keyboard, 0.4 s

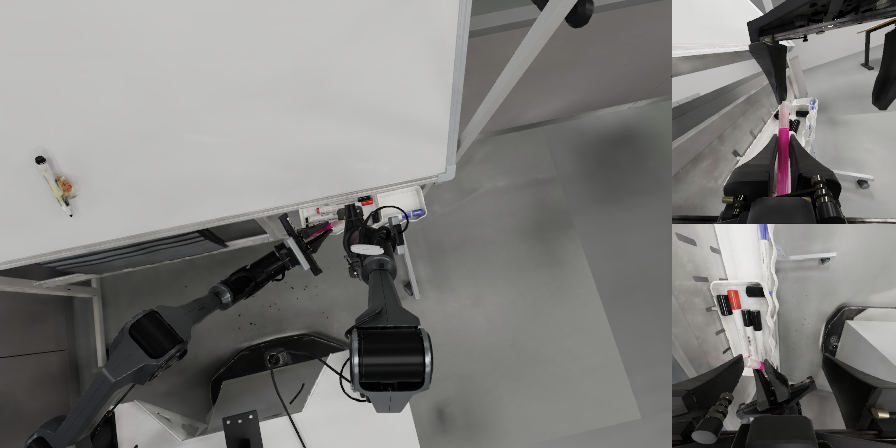R 21 931 168, -17 97 19, 19 23 -96, 99. L -39 964 204, 81 14 57, 50 36 -79, 13. Camera 831, -1 98 22, 100 1 0

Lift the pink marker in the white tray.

R> d22 r25 s1 i1 q1 j2 x12 L> d7 r15 s4 j3 x13
